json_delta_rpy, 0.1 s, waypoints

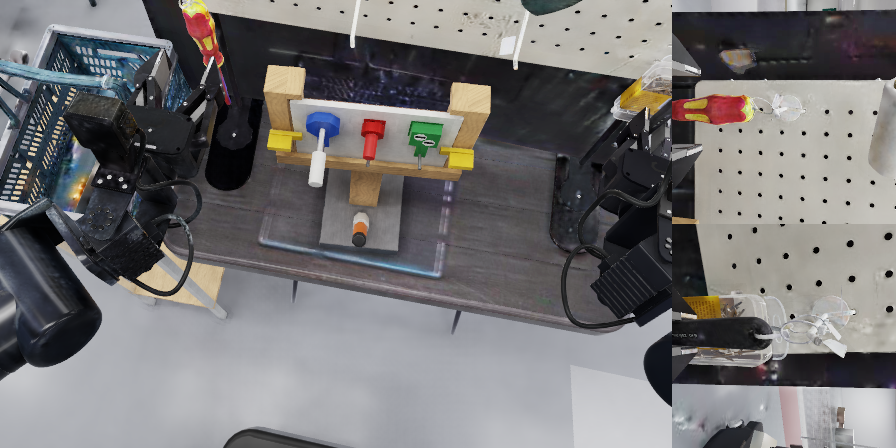R 611 -241 296, 95 -16 -26, -18 -98 -4, 18. L 555 281 337, 100 0 -6, 1 -100 3, 51. Camera 231 46 857, 32 7 -94, 21 -98 0

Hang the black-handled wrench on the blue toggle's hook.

{"right": {"position": {"x": -47.0, "y": 2.0, "z": 10.9}, "rotation": {"roll": 0.1, "pitch": -0.1, "yaw": 0.3}, "grip": 0.05}, "left": {"position": {"x": -0.4, "y": -0.3, "z": -0.6}, "rotation": {"roll": -0.2, "pitch": 0.0, "yaw": 0.0}}}
